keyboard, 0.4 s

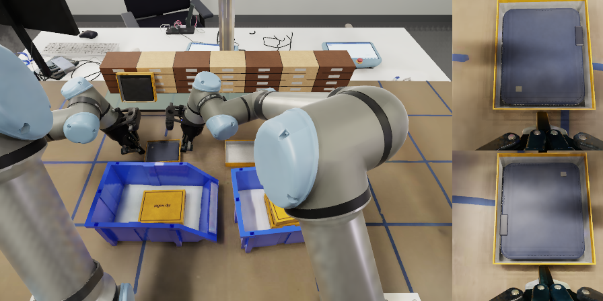R -155 732 587, -34 94 -3, -8 1 100, 0. L -309 732 576, 34 94 2, 8 0 -100, 0. Camera 759, 0 78 62, 100 0 0

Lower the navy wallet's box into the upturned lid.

R> r5 L> r5
